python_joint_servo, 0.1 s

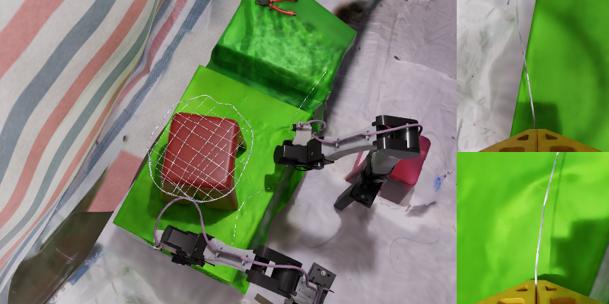R joints 27 90 40 -22 29 94, 295 -166 37, 46 -31 -83, -86 -38 -34, 0. L joints 8 114 70 -21 -5 -6, 438 308 28, 40 14 -91, 28 -96 -3, 0. Camera 212 365 1583, 15 -26 -95, -86 -50 0
right.servo_j([0.478, 1.573, 0.700, -0.389, 0.507, 1.639])
right.gripper.move(0.000)
left.servo_j([0.148, 1.984, 1.221, -0.374, -0.081, -0.109])
left.gripper.move(0.000)

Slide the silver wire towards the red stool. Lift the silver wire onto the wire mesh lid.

right.servo_j([0.445, 1.588, 0.682, -0.351, 0.597, 1.600])
left.servo_j([0.139, 2.024, 1.251, -0.303, -0.032, -0.056])
